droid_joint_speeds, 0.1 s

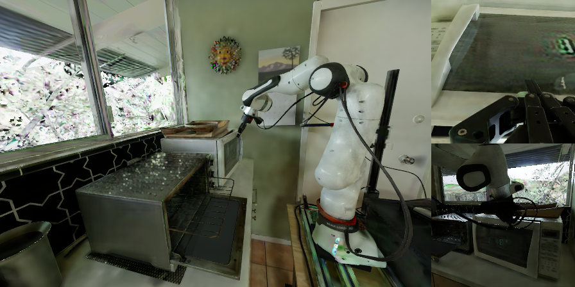R joints -34 -7 -10 -117 23 130 -56, 483 -384 281, 45 -3 -89, 2 100 -2, 0. Camera 241 661 477, 36 -90 -23, -93 -36 -4

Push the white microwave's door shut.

[0.01, 0.07, 0.01, 0.09, -0.01, -0.03, 0.02, 1.00]
